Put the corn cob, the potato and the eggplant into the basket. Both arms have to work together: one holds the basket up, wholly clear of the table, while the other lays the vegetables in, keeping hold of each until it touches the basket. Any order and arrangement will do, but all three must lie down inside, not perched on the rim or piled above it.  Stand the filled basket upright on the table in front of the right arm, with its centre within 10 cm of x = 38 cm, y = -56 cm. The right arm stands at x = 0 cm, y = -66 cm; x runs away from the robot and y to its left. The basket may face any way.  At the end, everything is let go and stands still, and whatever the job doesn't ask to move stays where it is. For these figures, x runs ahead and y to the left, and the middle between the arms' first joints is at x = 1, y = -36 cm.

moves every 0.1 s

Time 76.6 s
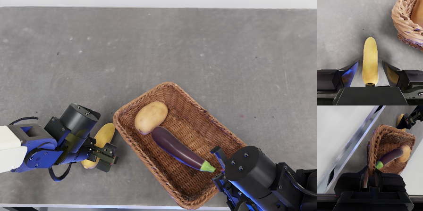C555 R531633294467585542447447566009 L461652320517589542593500462071

hold
hold
L500500500500500500460
L500500500500500500460
L500500500500500500464
L500500500500500500482
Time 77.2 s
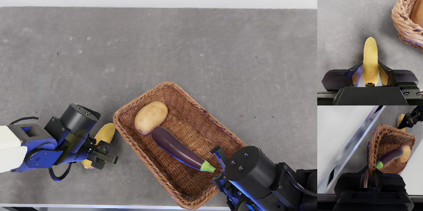C555 R531633294467585542447447566009 L461652320518589542593500462039

L500500500500501500483
L500500500500500500484
L500500500500500500484
L495492505
L491485511
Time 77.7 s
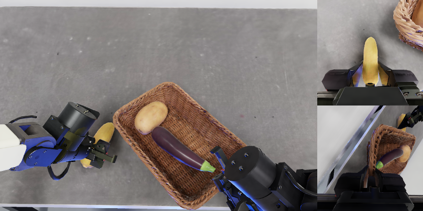C555 R531633294467585542447447566009 L460650321517589542593500462039

L487468516501508500490
L486456518501516500490
L490450512501530500490
L495451504501539500490
L507455496501543500490
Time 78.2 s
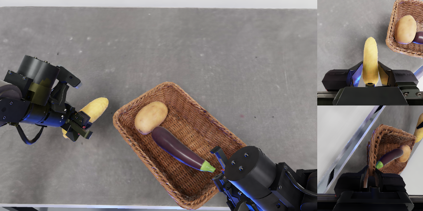C555 R531633294467585542447447566009 L456629329532588536575500434038

L516457494502543500490
L531468490501543500490
L540478487501543499490
L548489484501543499490
L551494484501543498490
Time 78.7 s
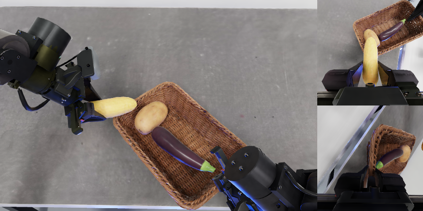C555 R531633294467585542447447566009 L472618326549587511518502402038

L552498484501544498490
L552498484501544498490
L552499484501543498490
L551500483501543498490
L549503485501543499490
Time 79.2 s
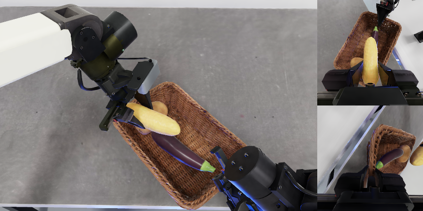C555 R531633294467585542447447566009 L494618321548586484459505409038

L548505486500544499490
L549515492499531499490
L548524497497518499490
L537530502497508500490
L526532503497503500490
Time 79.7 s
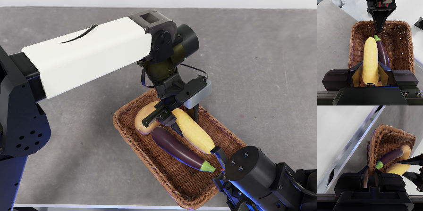C555 R531633294467585542447447566009 L518628320538586466425507435038

L514528502
L509523500
L505517498
L502515496
L501509496
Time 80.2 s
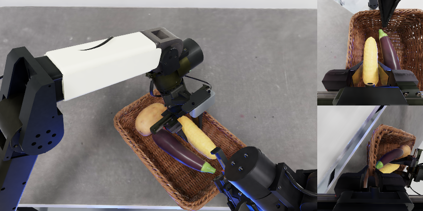C555 R532633293467585541446448566009 L521636321538586466424508435038

R499498501 L500506497
R498497503 L499504497
R498497503 L499504497
R498497502 L498504497
R498497502 L498504497
R499497503 L499504498
R499497502 L499503498
R498498502 L499503498
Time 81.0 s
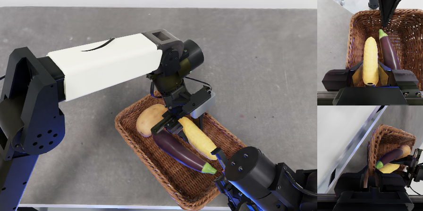C555 R532634293468586540446449567009 L522637321539585465425508435038

R498498502 L498502498
R498497502 L498502499
R498497503 L498502499
R499498503 L499502499
R499498502 L499501499
R499498502 L499501500
R499498502
R500498502
R500498502
R500498502 L499501500500500500514
R500499502 L499501500500500500512
R500499502 L500501500500500500509
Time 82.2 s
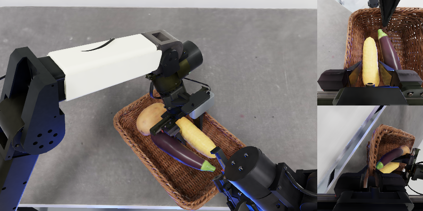C555 R531633294467585541447447566010 L521637321538586465425507434048

hold
hold
hold
L497491503
L494484506
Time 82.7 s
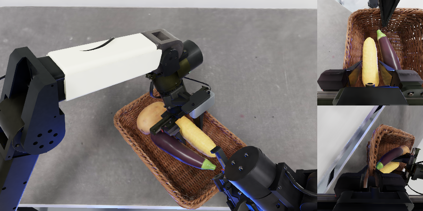C555 R531633294467585542447447566010 L521637321538586465425506434049

L484470510
R501504494497499499492 L475459515
R508508497495498498492 L461457513
R515510503495498498492 L452459508
R525511516497498499492 L450469503
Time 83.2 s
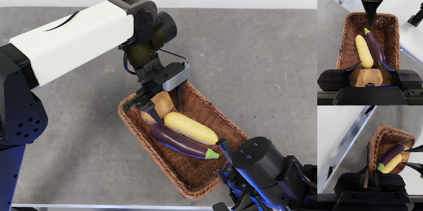C555 R535631299467583545450444566010 L504623327536586464425504434049

R532512524498496500492 L453477499501501497500
R534512528498495500492 L466485498501501497500
R530511528499492502492 L478487499502501496500
R527511528499491504492 L491489500502501496500
R525510528499490505492 L498490500502501497500
